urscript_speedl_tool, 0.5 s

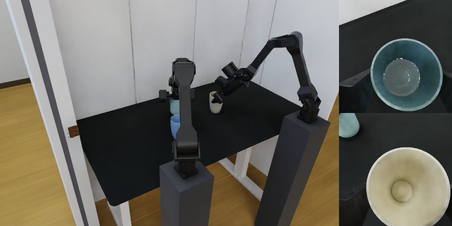R 258 718 1265, -52 78 36, 58 1 82, 72. L 36 716 1243, -3 77 64, 100 1 4, 66. Camera 799, 0 54 84, 100 0 0

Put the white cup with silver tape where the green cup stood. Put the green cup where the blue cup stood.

speedl(in_tool([0.023, 0.001, -0.030, 0.00, 0.00, 0.00]), a=5) # right
rq_move(61) # right
speedl(in_tool([0.023, 0.000, -0.031, 0.00, 0.00, 0.00]), a=5) # left
rq_move(79) # left
